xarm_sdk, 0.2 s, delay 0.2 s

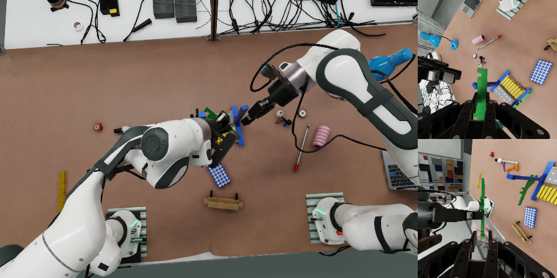R 391 -63 475, -46 70 -55, 21 -51 -83, 27. L 378 8 447, 21 -51 -83, -66 56 -51, 20. Camera 237 72 1203, 14 -1 -99, -7 -100 0
right.set_servo_cartesian([390.7, -63.3, 475.2, -123.4, 5.0, 29.7])
right.set_gripper_position(257)
left.set_servo_cartesian([378.4, 7.6, 446.8, -148.7, -12.4, -137.8])
left.set_gripper_position(193)

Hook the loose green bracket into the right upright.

right.set_servo_cartesian([391.0, -63.4, 475.5, -123.4, 4.9, 29.8])
right.set_gripper_position(253)
left.set_servo_cartesian([377.6, 9.4, 444.4, -148.6, -12.3, -137.6])
left.set_gripper_position(0)
